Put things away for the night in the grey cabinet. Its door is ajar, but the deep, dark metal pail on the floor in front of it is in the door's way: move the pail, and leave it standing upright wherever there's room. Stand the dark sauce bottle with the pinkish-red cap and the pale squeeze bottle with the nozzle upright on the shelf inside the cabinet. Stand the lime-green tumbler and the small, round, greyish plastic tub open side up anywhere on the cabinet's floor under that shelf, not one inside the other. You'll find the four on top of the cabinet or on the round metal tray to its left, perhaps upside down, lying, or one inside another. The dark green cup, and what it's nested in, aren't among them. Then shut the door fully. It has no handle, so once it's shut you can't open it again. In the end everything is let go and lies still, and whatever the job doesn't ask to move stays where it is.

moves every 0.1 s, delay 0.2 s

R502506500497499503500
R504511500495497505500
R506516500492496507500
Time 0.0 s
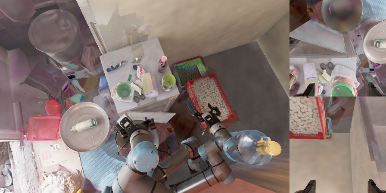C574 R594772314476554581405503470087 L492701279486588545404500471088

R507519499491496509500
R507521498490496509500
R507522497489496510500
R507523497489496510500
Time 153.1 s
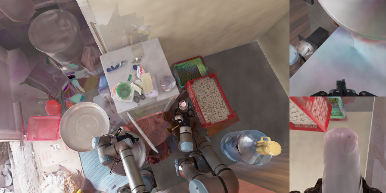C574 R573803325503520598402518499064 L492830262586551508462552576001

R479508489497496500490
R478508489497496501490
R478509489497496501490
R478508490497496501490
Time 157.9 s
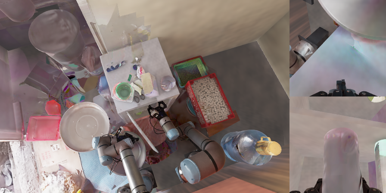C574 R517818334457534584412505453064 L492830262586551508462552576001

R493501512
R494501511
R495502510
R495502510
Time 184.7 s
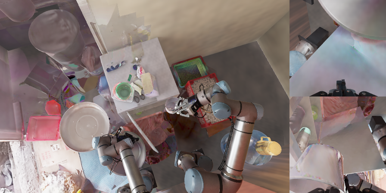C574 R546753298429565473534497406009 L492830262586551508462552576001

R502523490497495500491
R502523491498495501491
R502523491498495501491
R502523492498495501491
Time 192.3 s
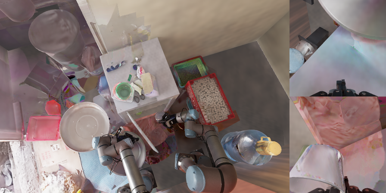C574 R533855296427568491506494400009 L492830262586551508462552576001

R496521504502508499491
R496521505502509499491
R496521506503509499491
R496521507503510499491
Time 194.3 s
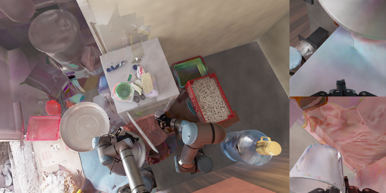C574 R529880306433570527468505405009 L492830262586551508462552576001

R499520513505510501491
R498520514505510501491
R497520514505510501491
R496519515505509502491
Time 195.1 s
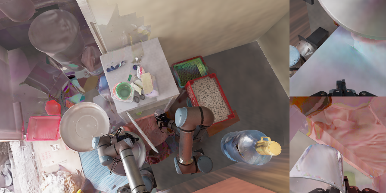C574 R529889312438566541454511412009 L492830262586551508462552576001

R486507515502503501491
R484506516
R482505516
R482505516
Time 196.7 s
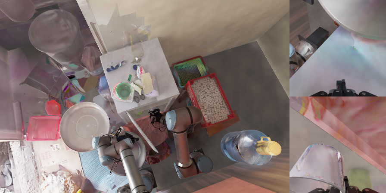C574 R514895326440564548448514416009 L492830262586551508462552576001

R490501508
R491502507
R492502506
R492503506
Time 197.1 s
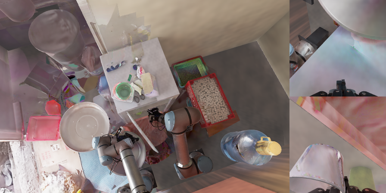C574 R512896328440564548448514416009 L492830262586551508462552576001

R493504505
R494504505
R494504505
R495503504
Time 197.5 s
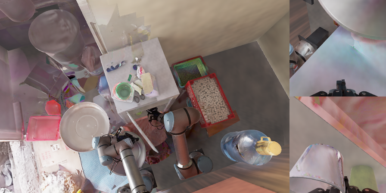C574 R509896330440563548448514416009 L492830262586551508462552576001

R495503504
R496502503
R497503502
R498503501
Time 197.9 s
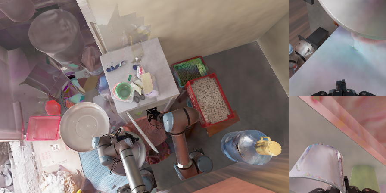C574 R508897331440563548448514416009 L492830262586551508462552576001

R499504500
R500504500
R500505500
R500504500
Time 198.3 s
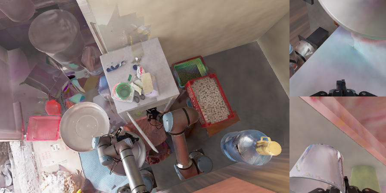C574 R508898331440564548448514416009 L492830262586551508462552576001

R500504500
R500503501
R500503501
R500503501
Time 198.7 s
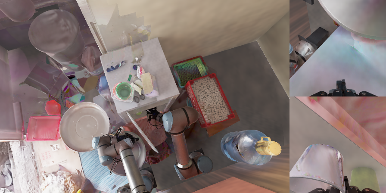C574 R508899331440564548448514416009 L492830262586551508462552576001

R500503500
R500503500
R500502500
hold
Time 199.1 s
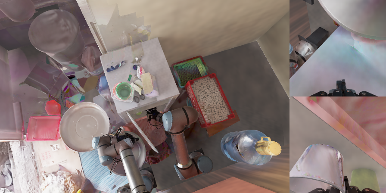C574 R508900331440564548448514416009 L492830262586551508462552576001

R500501501500500500525
R500500501500500500525
R500500501500500500525
R500500500500500500525
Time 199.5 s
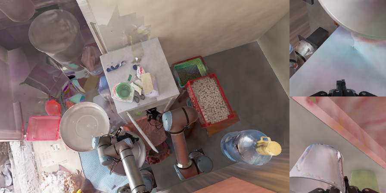C574 R508900331440564548448514416009 L492830262586551508462552576001

R500500500500500500521
R500500500500500500505
hold
hold
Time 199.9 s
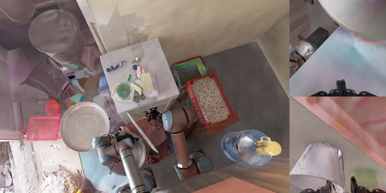C574 R508900331440564548448514416034 L492830262586551508462552576001

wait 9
R504496497
R507492494
R510489491
R513485489
R514483488
R511486491
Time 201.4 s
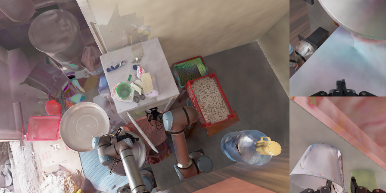C574 R509899330440564548448514416034 L492830262586551508462552576001

R511486490499501500500
R510487489
R511486487498502499500
R512485486
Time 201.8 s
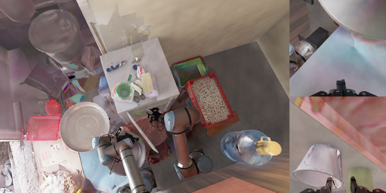C574 R512896328440564548448514416034 L492830262586551508462552576001

R512485485498502499500
R513485484497502499500
R512487485498502499500
R512488485496503499509
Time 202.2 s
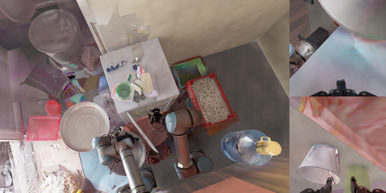C574 R514893324441565548447513416034 L492830262586551508462552576001

R512488484496503498509
R512488483495504498509
R512488482494505498509
R512488481493505498505
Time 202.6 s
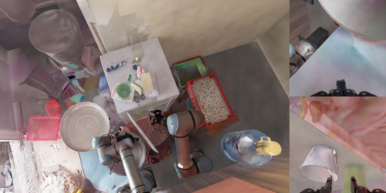C574 R517890321442567547445511417036 L492830262586551508462552576001

R512489480493505498500
R510491483494504498500
R512491484494505498508
R514491486493505499508
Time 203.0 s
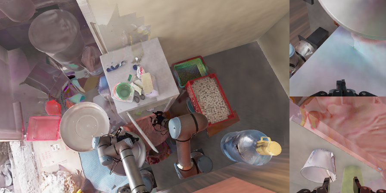C574 R520887317445570546442508419043 L492830262586551508462552576001

R516491486493506499508
R518490487492506499508
R519490487492507498500
R519490488492507498500
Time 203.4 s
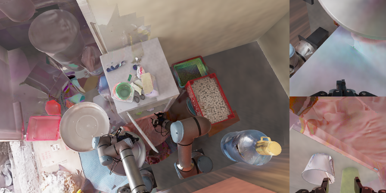C574 R523885313448573544439504421049 L492830262586551508462552576001

R520490490492507499509
R521491493492507499509
R522491495493507500509
R523491496493507500509
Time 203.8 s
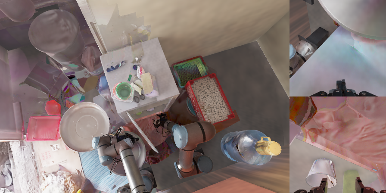C574 R527882310451577542435500424051 L492830262586551508462552576001

R523491497493506500500
R524491497493506500500
R521492497493506500500
R521492499494505500509
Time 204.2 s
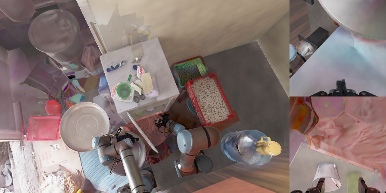C574 R532880310454579540431497428060 L492830262586551508462552576001

R521491501495505500509
R521491503495505501509
R522491504496506501509
R522490504496506501505
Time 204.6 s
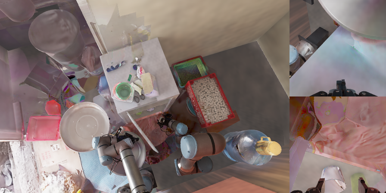C574 R537878309455581538428493431060 L492830262586551508462552576001

R523490505496506502500
R523490505496506502500
R519492504496505501500
R518492505497504502511
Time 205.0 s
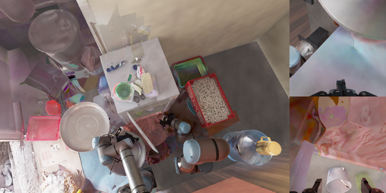C574 R543876311457582538424489436069 L492830262586551508462552576001

R517491506498504502511
R517489508499504503511
R518488509500504504511
R518488509500504504506
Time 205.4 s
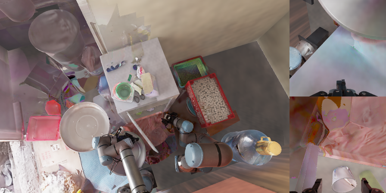C574 R547874312457582537422487439071 L492830262586551508462552576001

R519487509500504504500
R519487509500504504500
R516489508500504503500
R514488509501503504508
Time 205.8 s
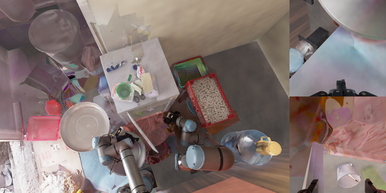C574 R552871314456581539420484441080 L492830262586551508462552576001

R513487509502503505507
R513485510502502505507
R513484511503502506507
R513483511503502506500
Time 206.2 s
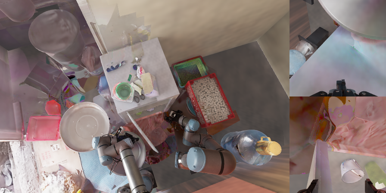C574 R555868316454579540419482443080 L492830262586551508462552576001

R513483512503502506500
R513483512503502506500
R512485510502501505500
R511484510503500505500
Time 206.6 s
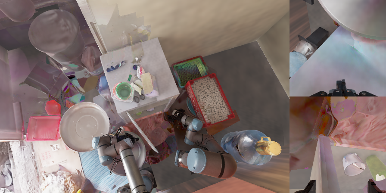C574 R558864319451576543419480445087 L492830262586551508462552576001

R511483511503500505500
R510482511503499505500
R510481512503499505500
R510481512503499506500
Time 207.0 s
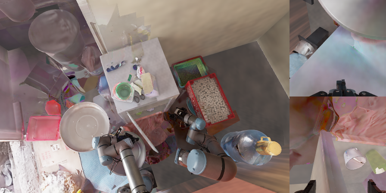C574 R561861322449573545420478445087 L492830262586551508462552576001

R511480513503499506500
R511480513503499506500
R509484510503499505500
R508484510503499504500
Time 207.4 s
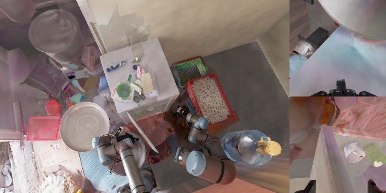C574 R564856325444569546422475443087 L492830262586551508462552576001

R508484511502499504500
R508483512502499504500
R508482513502499505500
R509481514502499505500
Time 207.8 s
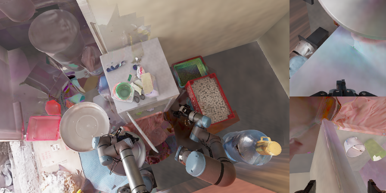C574 R566852327441566547423473442087 L492830262586551508462552576001

R507485511502499504500
R505489508501499503500
R503493504
R501496502
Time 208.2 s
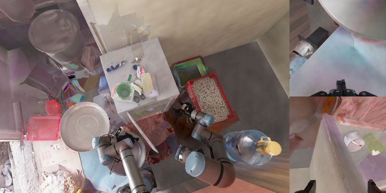C574 R568848330439563548425471441087 L492830262586551508462552576001

R501498501
hold
hold
hold
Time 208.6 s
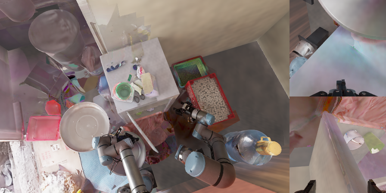C574 R568847331438562548425471440087 L492830262586551508462552576001

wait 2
L504500504
L509500508
L514500511
L517501513
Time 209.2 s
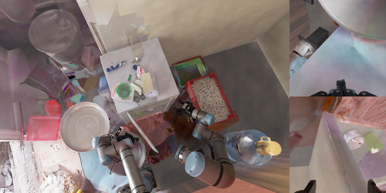C574 R568847331438562548425471440087 L492830263586551509462552576001

L515500511
L516500512501498500499
L517500512
L514500510
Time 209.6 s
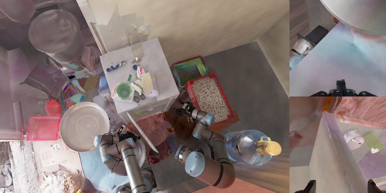C574 R568847331438562548425471440087 L495830265586551508461552576001

L516500511500496501499
L517500511500494501499
L513500509500494501499
L515499510500491501499
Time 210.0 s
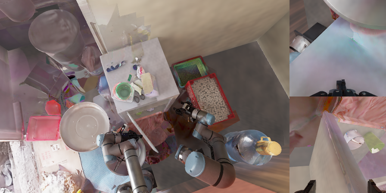C574 R568846331438562548425471440087 L499830268585551511460551576001

L516499510500488501499
L516499510500487502499
L517499512500486502499
L518499513499485502499
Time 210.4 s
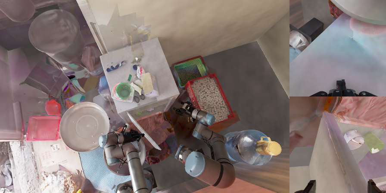C574 R568847331438562548425471440087 L502830271584552517454551572001

L517499513499486502499
L517499514499485502499
L517499515499484502499
L516499515499484502499
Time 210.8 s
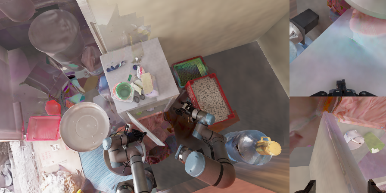C574 R568847331438562548425471440087 L506830274580554526445551566001

L516499516499483502499
L516499517499483502499
L516499518499483502499
L514499517500485502499
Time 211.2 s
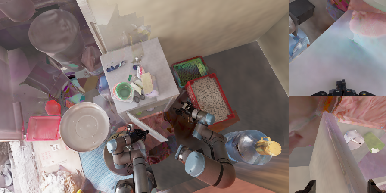C574 R568847331438562548425471440087 L510830277575556536435550558001

L513499518499484502499
L512500519499484502499
L512500520499483502499
L512499520499484501499
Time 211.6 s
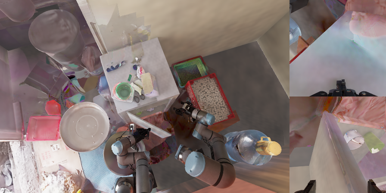C574 R568847331438562548425471440087 L513830282568558545427549548001

L511499520499484501499
L511499521499483501499
L510499522499483501499
L510499522499483502499
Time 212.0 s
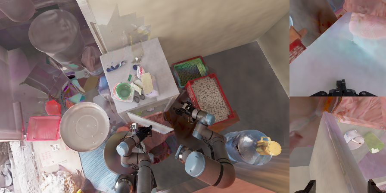C574 R568847331438562548425471440087 L516831286561559553421548537001

L509499522498483502499
L508499523498483501499
L507499523498483501499
L506499523498484501499
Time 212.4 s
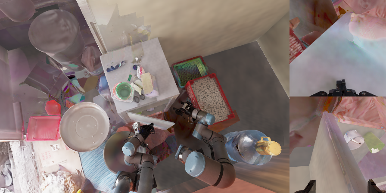C574 R568847331438562548425471440087 L518831291553561559416547526001

L505499524498484501499
L505498524499484501499
L504499524498484501499
L504500523498484501499
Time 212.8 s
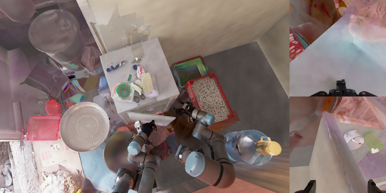C574 R568847331438562548425471440087 L520831296544563565413547514001

L503500519498487501499
L502500518499488501499
L501500516499489501499
L500500516499490501499
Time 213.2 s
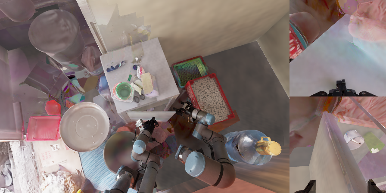C574 R568847331438562548425471440087 L521831302534564569411546501001

L500500515499490501499
L500500515499491501499
L500500513499491500499
L500500512499492500499
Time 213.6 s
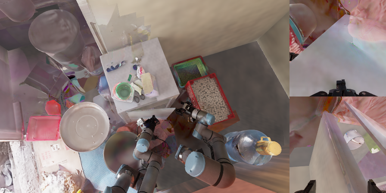C574 R568847331438562548425471440087 L521831306527565571411545492001

L500500509499494500499
L500500509499494500499
L500500508499495500499
L500500508499495500499
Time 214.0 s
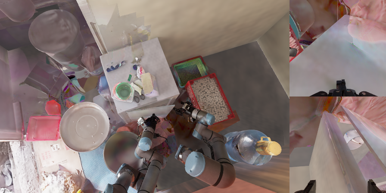C574 R568847331438562548425471440087 L521831309522566572412545486001

L500500508499495500499
L500500507499495500499
L500500506499496500499
L500500506499496501499
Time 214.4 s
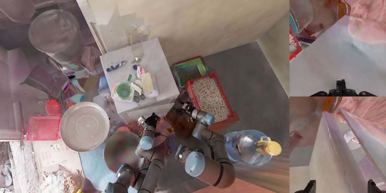C574 R568847331438562548425471440087 L521831311519566573413545482001

L500500505499497501499
L500500505
L500500504500497500499
L500500504
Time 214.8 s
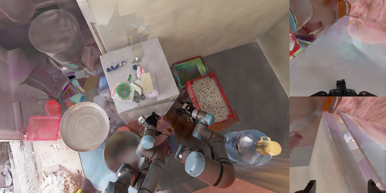C574 R568847331438562548425471440087 L521831312516567573413544478001

L500500504500497500499
L500500505
L500500505500497500499
L499500504
